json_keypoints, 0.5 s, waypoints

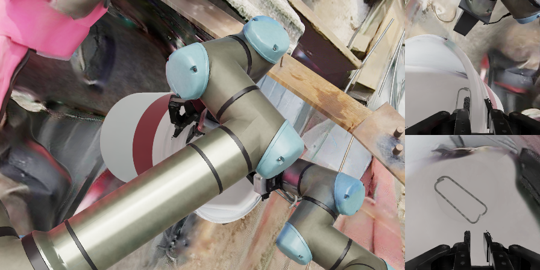R 545 96 208, 9 81 -58, 58 43 69, 20. L 466 193 380, -37 30 -88, -26 87 41, 21. Camera 189 -23 1242, 32 19 -93, 52 -85 0
{"right": {"points": [534.0, -0.9, 277.8, 532.8, 87.7, 194.3, 556.4, 105.0, 222.0]}, "left": {"points": [510.1, 156.4, 485.6, 460.6, 210.7, 388.6, 471.5, 174.8, 371.6]}}

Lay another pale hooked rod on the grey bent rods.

{"right": {"points": [540.3, 118.8, 236.6, 530.0, 197.7, 144.5, 531.9, 223.3, 174.9]}, "left": {"points": [510.0, 156.4, 485.6, 463.3, 201.6, 384.2, 468.7, 183.9, 375.9]}}
